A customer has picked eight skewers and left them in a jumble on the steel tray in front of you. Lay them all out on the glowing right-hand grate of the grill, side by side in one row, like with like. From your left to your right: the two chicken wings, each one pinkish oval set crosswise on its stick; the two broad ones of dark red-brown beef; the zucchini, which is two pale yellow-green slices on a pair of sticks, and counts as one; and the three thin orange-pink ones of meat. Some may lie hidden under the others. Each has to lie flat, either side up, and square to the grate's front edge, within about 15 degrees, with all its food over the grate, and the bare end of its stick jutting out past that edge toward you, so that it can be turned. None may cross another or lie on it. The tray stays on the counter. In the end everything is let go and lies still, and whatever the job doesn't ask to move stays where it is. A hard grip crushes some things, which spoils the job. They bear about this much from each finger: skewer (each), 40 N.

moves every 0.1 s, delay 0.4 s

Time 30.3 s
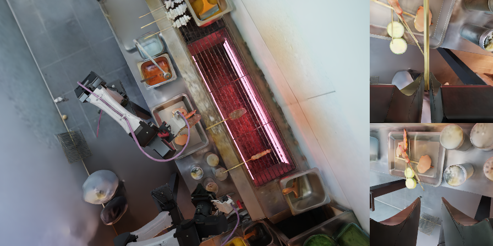C587 R513765205526572564551546427027 L485772254544589509562477425006

R459560533477486491500 L556517535504517500495
R457557531476482487500 L547526528503515500495
R458554530478479483500 L528537516502513503495
R462547535482478481500 L516541508500510503495
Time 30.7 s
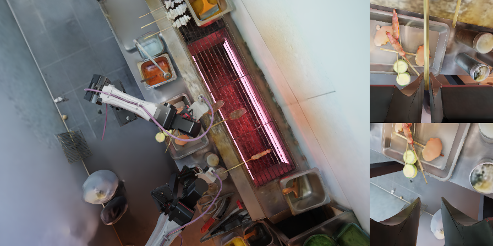C587 R497783222512580558566538435027 L508769270549587510555478419006

R476544532491484483500 L506537503500507503495
R487548525496489486500 L496537503500505506495
R498542510497495490500 L494531504500503507495
R503536501498498492500 L495525504499503506495
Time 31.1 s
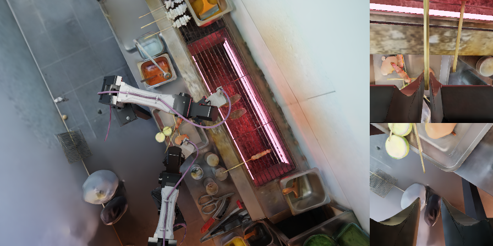C587 R480803230506593537584515448027 L521775276552585508547479414006

R505520497499500494500 L496520504499503504495
R504512492498500495500 L496520504499502504495
R503506493498499496500 L494519504500502505495
R503505494499499496500 L495518504500502505495
